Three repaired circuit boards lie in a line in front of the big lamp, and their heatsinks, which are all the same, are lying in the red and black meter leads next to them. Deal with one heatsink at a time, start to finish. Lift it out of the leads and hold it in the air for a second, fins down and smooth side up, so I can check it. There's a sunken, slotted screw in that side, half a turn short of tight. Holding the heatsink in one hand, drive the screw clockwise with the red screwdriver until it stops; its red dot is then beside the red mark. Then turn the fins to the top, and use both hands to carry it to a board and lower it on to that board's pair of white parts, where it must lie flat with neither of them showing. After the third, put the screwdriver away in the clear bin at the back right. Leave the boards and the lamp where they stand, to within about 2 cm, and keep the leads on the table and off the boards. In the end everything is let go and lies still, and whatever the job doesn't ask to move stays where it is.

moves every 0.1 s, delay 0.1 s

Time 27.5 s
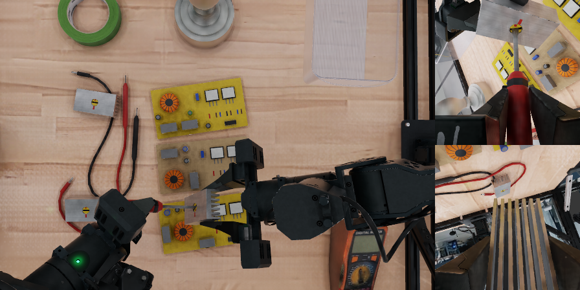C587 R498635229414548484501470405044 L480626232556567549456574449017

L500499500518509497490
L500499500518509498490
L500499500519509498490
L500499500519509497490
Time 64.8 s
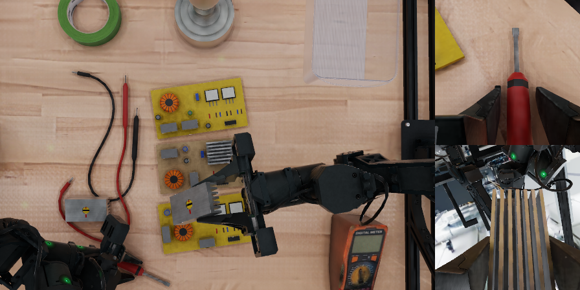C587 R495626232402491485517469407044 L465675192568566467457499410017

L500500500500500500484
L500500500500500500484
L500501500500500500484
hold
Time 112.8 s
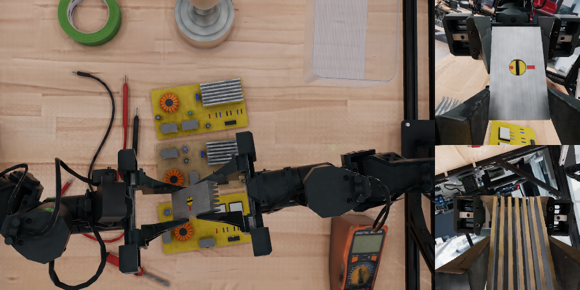C587 R496630232402513485511468406044 L493634230599512506509469405044

L500500500500500500519
L500500500500500500517
hold
L495499500
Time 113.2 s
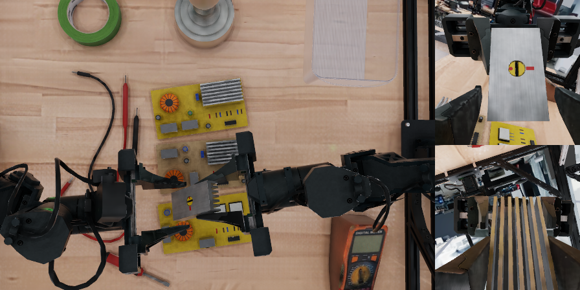C587 R496630232402513485511468406044 L493633230599512506509469405062

L491499499
L482500498
L475500498501500501500
L473504493502503504494
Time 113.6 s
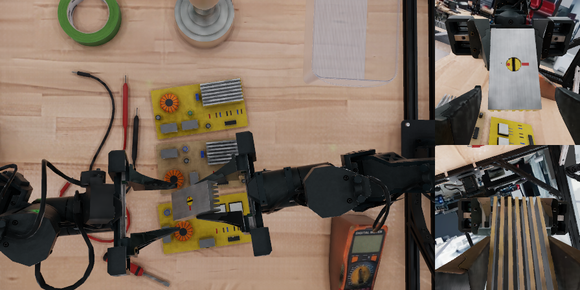C587 R496630232402513485511468406044 L486633229599512505508469405062

L474509488504506506494
L477516481507510508492
L481519477508512510495
L483520476508513511492
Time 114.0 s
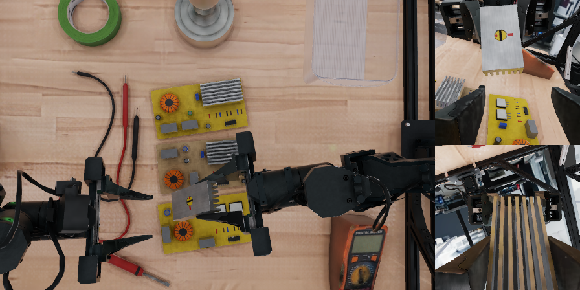C587 R496630232402513485511468406044 L477637223597522495500477403053

L482522476509513512494
L482522476509513511492
L482522476509513511495
L483521475509513511493
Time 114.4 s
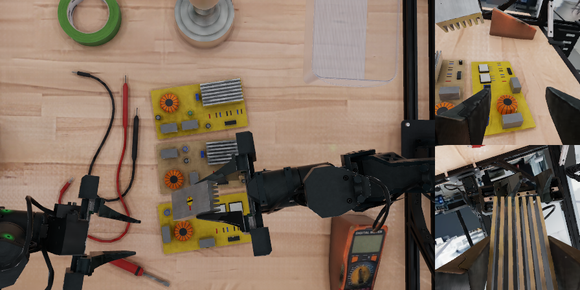C587 R496630232402513485511468406044 L470646213591538481485488402043

L483521475509513511495
L483519477508512511492
L485517480507511509495
L489513484505508507500
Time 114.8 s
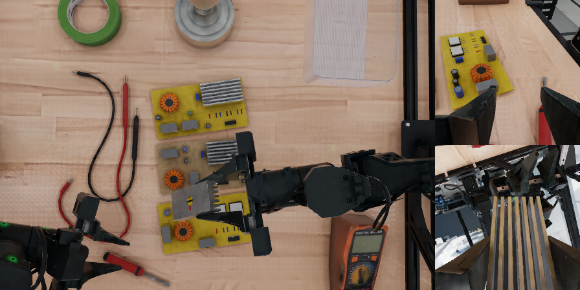C587 R496630232402513485511468406044 L463653204580553472469495405035

L491511488504507506500
L493510490504505505500
L493509491503505504500
L494507492503504503500
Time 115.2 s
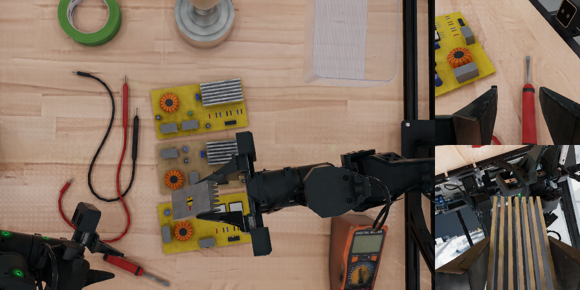C587 R496630232402513485511468406044 L459657199573560468462498408035

L496505495502503503500
L497504496502502502500
L498504498502502502500
L497503496501502502500
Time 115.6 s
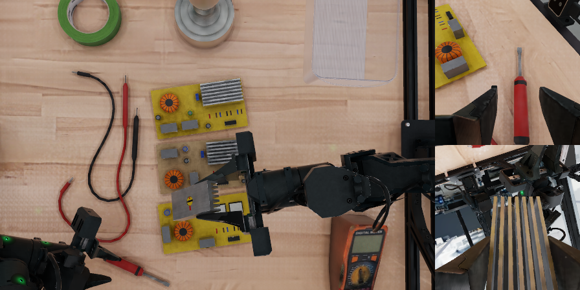C587 R496630232402513485511468406044 L458659198570563467458499409035

L497503496501502502500
L497504497501502502500
L498503497
L499502498
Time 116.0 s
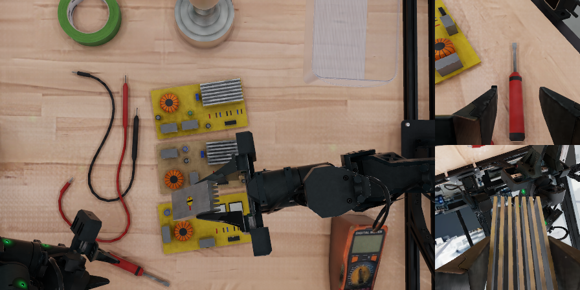C587 R496630232402513485511468406044 L457660197568565466456499410035

hold
hold
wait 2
L504507499
L509512496
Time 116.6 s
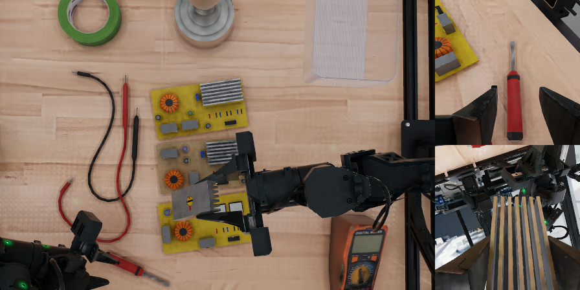C587 R496630232402513485511468406044 L457661196568565466456499410035

L512518495
L512519494
L510517495
L508512496
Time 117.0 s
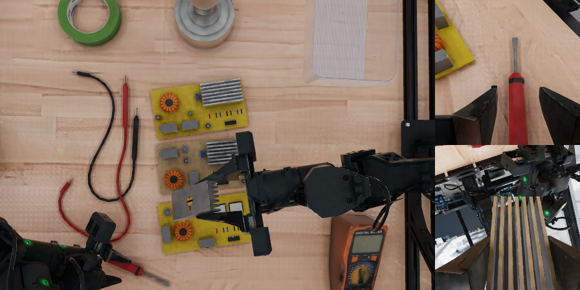C587 R496630232402513485511468406044 L462668194568565466456499410035

L506510497501500500493
L504509497501501500493
L503508498
L503506499
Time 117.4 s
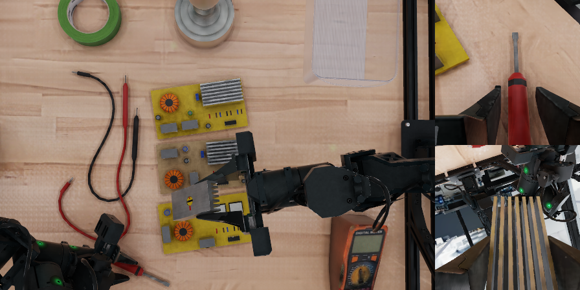C587 R496630232402513485511468406044 L464672193568565467456500410028

L503505499
L501505499
L501504499
L501504499
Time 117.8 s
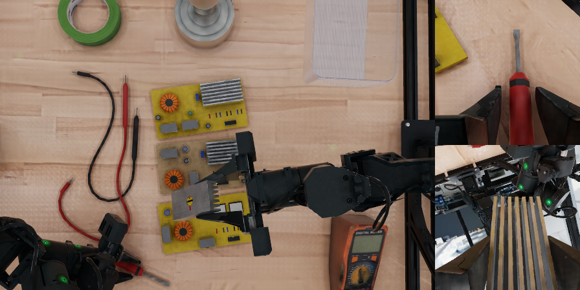C587 R496630232402513485511468406044 L465674193568565467456500410028

L501505499
L501503499
L500501500500500500472
L499501500500500501472
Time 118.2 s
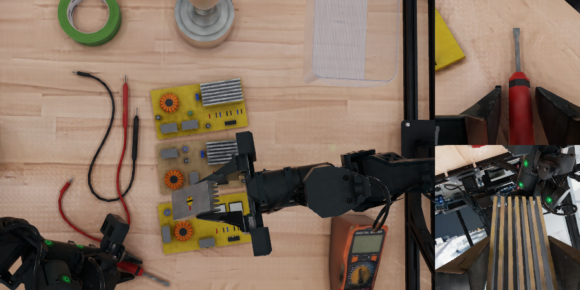C587 R496630232402513485511468406044 L465674193568565466456500410017

L499501500500500501484
L500501500500500500484
L500500500500500500484
hold
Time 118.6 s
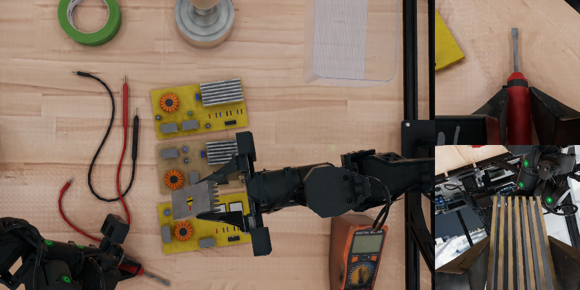C587 R496630232402513485511468406044 L465675192568565466456500410017

hold
hold
hold
L500495500
R500500499 L500489500
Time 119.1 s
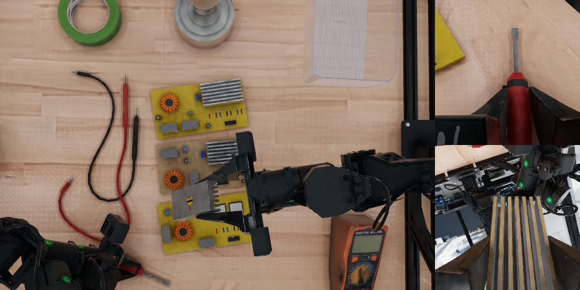C587 R496630232402513485511468406044 L465674193567566467456500410017

R500500499500500499490 L500480501499499500490
L501471500498499500490
R500501500500500498490 L501474502494498502490
L501479502490497504490
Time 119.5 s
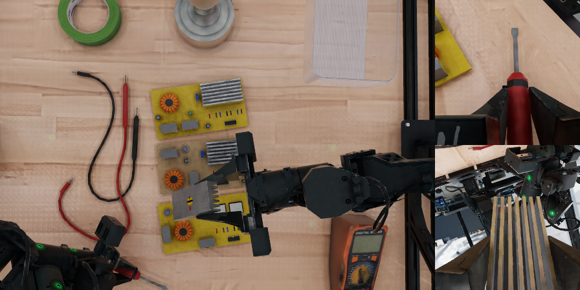C587 R496631232402514485510468406044 L465665193567566466457497410017

R500500499500499498490 L500488503486495507490
R500501499501499497490 L500493504484494508490
R500502498501500497490 L500495504483494508490
R500501498500500497490 L500495504483495508490
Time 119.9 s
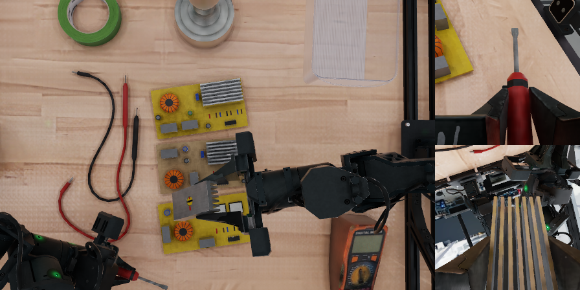C587 R496631232403517484510468406044 L465662194563565457466473410017

R501502499500500496490 L501494504483495508490
R501502499500500496490 L501495504483494508490
R501503499501499495490 L500494504483494508490
R500503499501499495490 L500494504483494508490
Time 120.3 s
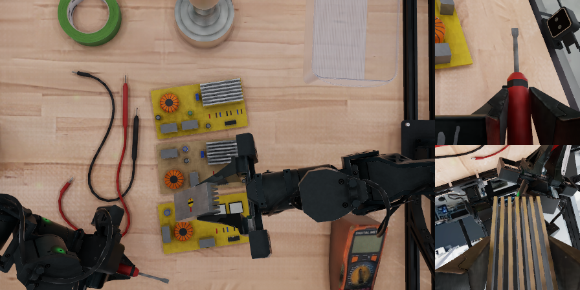C587 R496632231404522484508468406044 L465660196560560448478450417017

R501502498500500495490 L501494504483494508490
R501502498500500495490 L501494504483494508490
R500502498501500495490 L500494504483495508490
R500502498501500495490 L501494504483494508490
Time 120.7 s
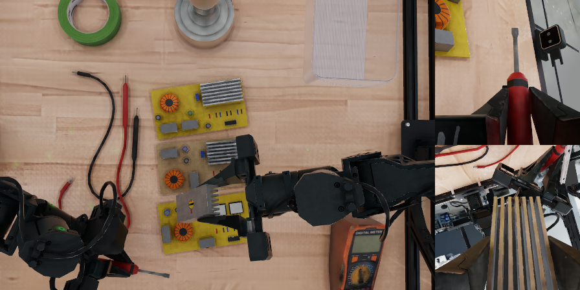C587 R496633231405528484507468405044 L465658198558554439492430430017

R501502498501499495490 L500494504482494509490
R501503498500499495490 L500495504483494509490
R501502498500499495490 L500494505483495508490
R501502498500500495490 L502493506483495507490
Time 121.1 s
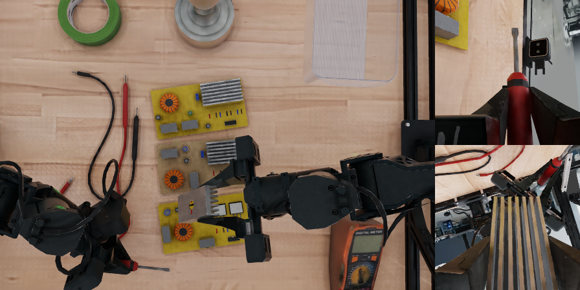C587 R496633230407534484505469405044 L465656199558546432507415448017

R501502498501500495490 L501487512483494508490
R501502499500500496490 L501482517483494508490
R501501499500500497490 L501477523485495507490
R501502500500500497490 L501474525487496506490
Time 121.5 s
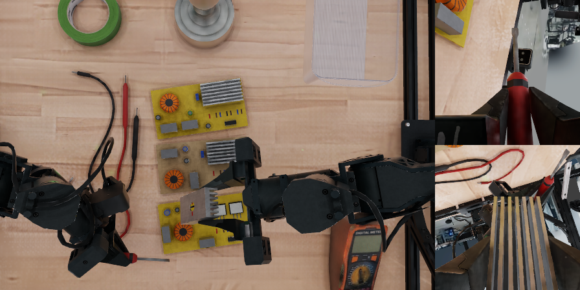C587 R497634230409539484504469405044 L466649206559536428520407471017

L501477522490497505490
R501501499501500498490 L502478522490496505490
R501501499501500497490 L502475524489496505490
L501476523490497505490
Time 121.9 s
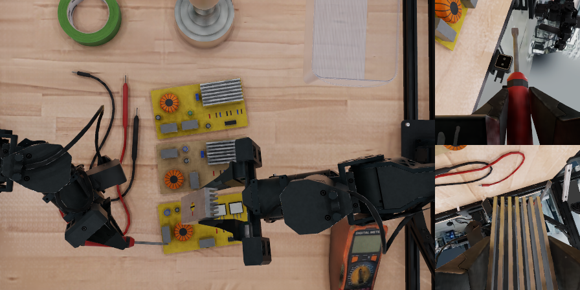C587 R497634229410541484503469405044 L467640215561529426529405486017

L501476523490497505490
R500500500500500498490 L501475524489496505490
R500502500 L502477523489496505490
L502479521490497504490
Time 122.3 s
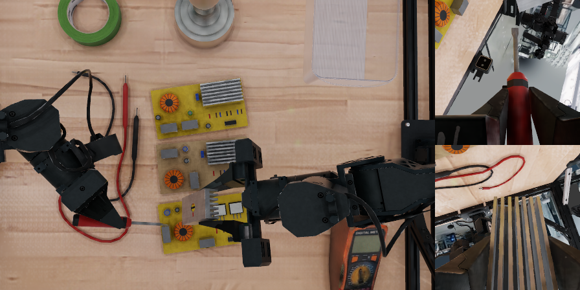C587 R497635229411543484502469405044 L467631225563523426537407502017

R500500500 L502481519491497504490
L503483518491497504490
L502486514493498503490
R500501500500500499490 L505490510493498503490
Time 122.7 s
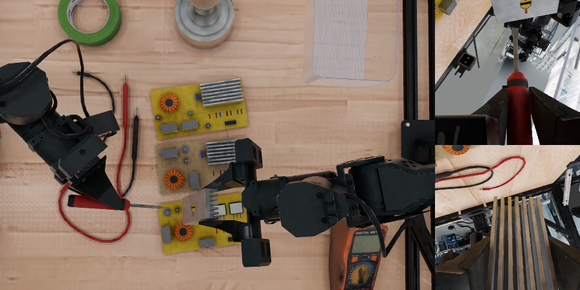C587 R497635229411543484502469405044 L468624232564517425541410514017

L507494507493497504490
L508496506493497504490
L506496505494498503490
L505498504496499501490
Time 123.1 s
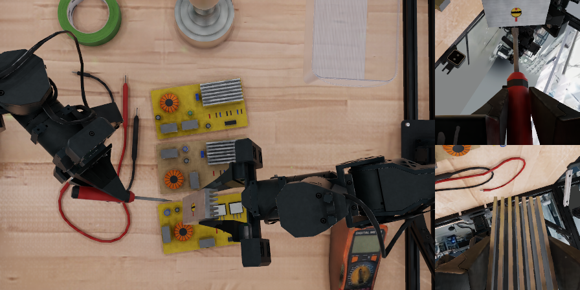C587 R497635229411544484502469405044 L471622234566514426545414524017

L504500501497499501490
L505500500
L505502501498499501490
L505502500497499501490
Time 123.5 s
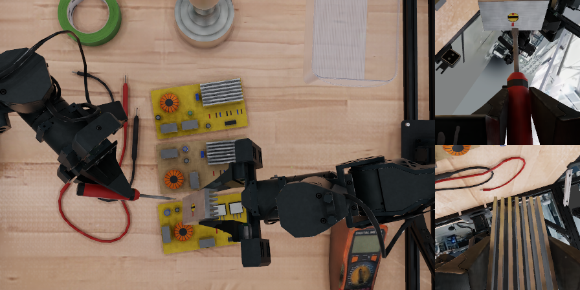C587 R497635229411544484502469405044 L473623234567513426545415527017

L504500500
L502500500
hold
hold
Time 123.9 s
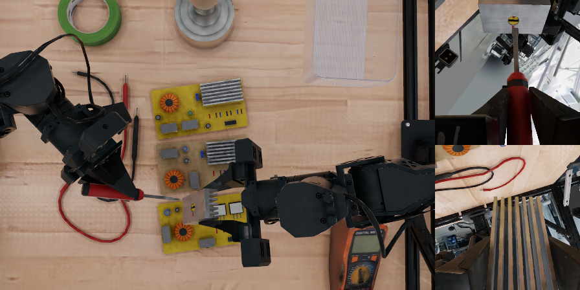C587 R497635229411544484502469405044 L474623234567511427546416529017

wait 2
L503500498
L506501496
L508501495
L508502495501500500490
